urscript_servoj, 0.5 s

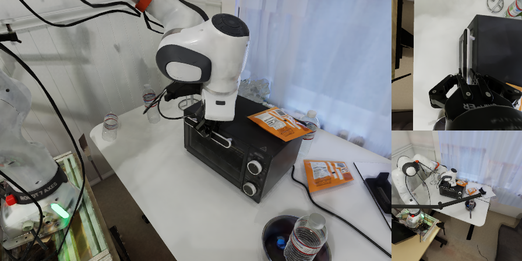R joints -21 3 -6 -133 23 131 40, 466 -170 209, 8 29 -95, 99 12 12, 30. Camera 153 -582 632, 42 66 -62, 82 -57 -6
servoj([-0.3595, 0.0463, -0.1090, -2.3245, 0.3931, 2.2814, 0.7054])
rq_move(169)

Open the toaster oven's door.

servoj([-0.4114, -0.0783, -0.1550, -2.6299, 0.8448, 2.5322, 0.1215])
rq_move(190)
